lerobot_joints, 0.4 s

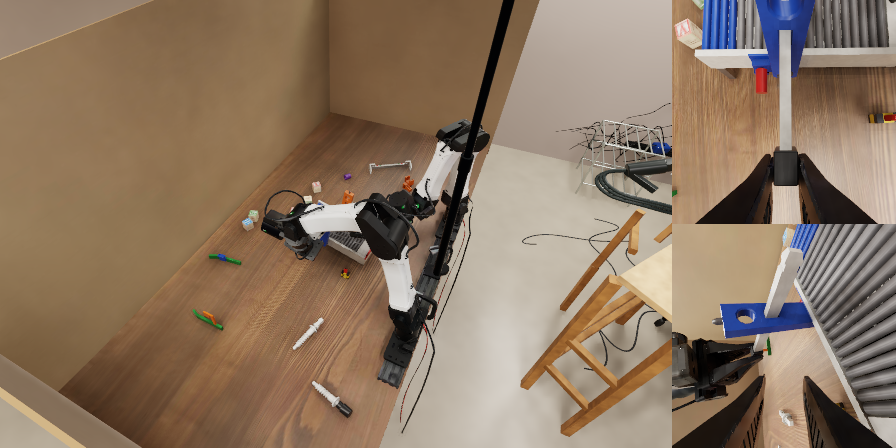R joints 56 93 23 50 23 88, 273 34 120, 81 49 -31, -18 -31 -94, 29. L joints -1 105 77 -54 29 94, 363 161 120, 12 -50 -86, -98 6 -18, 16. Camera -65 832 1046, 31 -62 -72, -90 -44 0
{"right_j1.pos": 56.0, "right_j2.pos": 92.5, "right_j3.pos": 22.6, "right_j4.pos": 50.0, "right_j5.pos": 23.3, "right_j6.pos": 88.2, "right_grip.pos": 31, "left_j1.pos": -1.0, "left_j2.pos": 104.8, "left_j3.pos": 77.4, "left_j4.pos": -54.3, "left_j5.pos": 29.5, "left_j6.pos": 93.6, "left_grip.pos": 18}

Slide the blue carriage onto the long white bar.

{"right_j1.pos": 56.0, "right_j2.pos": 92.5, "right_j3.pos": 22.6, "right_j4.pos": 50.0, "right_j5.pos": 23.3, "right_j6.pos": 88.2, "right_grip.pos": 32, "left_j1.pos": -2.2, "left_j2.pos": 104.7, "left_j3.pos": 77.5, "left_j4.pos": -54.1, "left_j5.pos": 28.8, "left_j6.pos": 92.3, "left_grip.pos": 0}
